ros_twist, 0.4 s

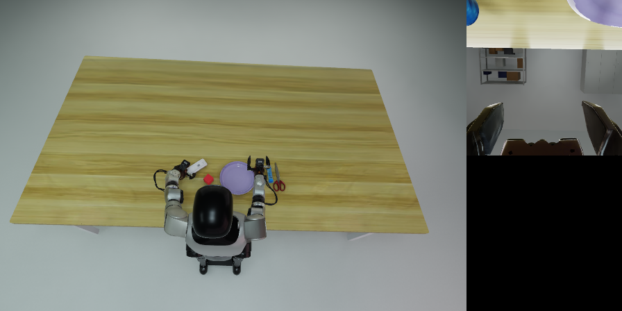R 423 -180 104, 98 1 -21, -1 100 -2, 80. L 369 192 12, 58 -31 -75, 48 88 1, 79. Camera -168 -50 1225, 47 0 -88, 4 -100 2

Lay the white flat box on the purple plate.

right_twist: {linear: {x: 0.000, y: 0.000, z: 0.000}, angular: {x: 0.00, y: 0.00, z: 0.00}}
right_gripper: {position: 0.080}
left_twist: {linear: {x: -0.010, y: -0.021, z: 0.005}, angular: {x: 0.03, y: 0.08, z: -0.02}}
left_gripper: {position: 0.080}
